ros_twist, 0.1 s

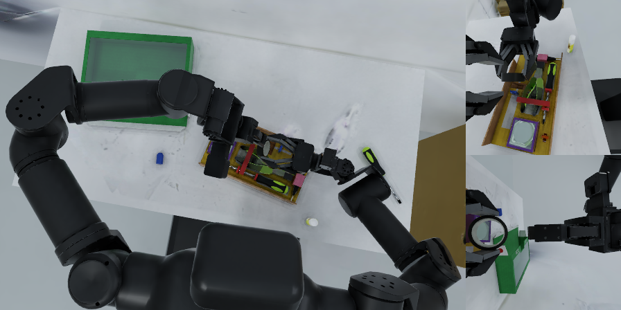R 325 -31 153, 10 100 0, 100 -10 0, 51. L 331 11 221, -3 -42 -91, 8 90 -42, 42. Camera 153 29 1191, 13 3 -99, 17 -98 0

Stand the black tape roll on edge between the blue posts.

right_twist: {linear: {x: 0.000, y: 0.000, z: 0.000}, angular: {x: 0.00, y: 0.00, z: 0.00}}
right_gripper: {position: 0.010}
left_twist: {linear: {x: -0.006, y: -0.041, z: -0.087}, angular: {x: 0.01, y: 0.03, z: -0.01}}
left_gripper: {position: 0.042}
